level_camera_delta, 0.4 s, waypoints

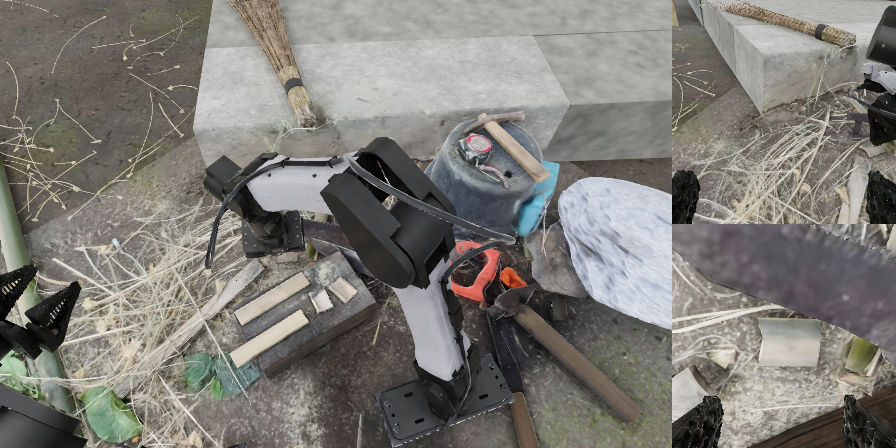R -106 715 430, 5 98 21, 99 -7 11, 59. L -396 548 274, 37 17 91, 93 -6 -37, 81. Camera 795, 0 83 56, 100 0 0

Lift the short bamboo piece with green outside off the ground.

R508509511503502497501 L500500500500500500501
